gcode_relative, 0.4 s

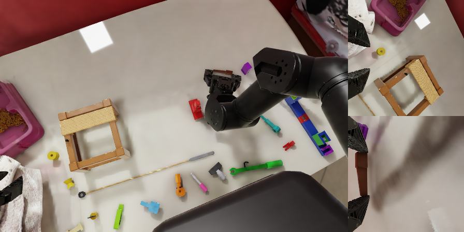R 491 -285 10, 58 -39 -71, 53 85 -3, 74. L 317 430 241, 41 -29 -86, -57 -82 0, 40. Camera 168 29 942, 23 -8 -97, -33 -94 0

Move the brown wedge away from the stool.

T1 G91 G1 X0.8 Y-0.3 Z-0.7 A0.0 B0.0 C0.0 S32.6
T2 G91 G1 X0.0 Y0.0 Z0.0 A0.0 B0.0 C0.0 S40.3
